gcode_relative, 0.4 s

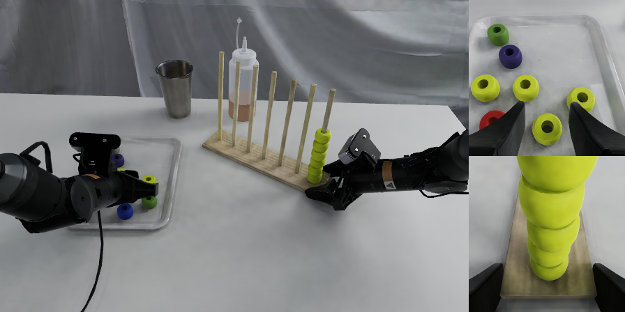R 432 -176 12, 39 72 -58, 87 -49 -2, 71. L 373 202 46, 78 -1 -62, -2 -100 0, 37. Camera -62 -20 513, 74 3 -67, 5 -100 2

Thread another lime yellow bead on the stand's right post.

T1 G91 G1 X0.0 Y0.0 Z0.0 A0.0 B0.0 C0.0 S62.7
T2 G91 G1 X0.8 Y0.0 Z-10.9 A0.0 B0.0 C0.0 S38.5
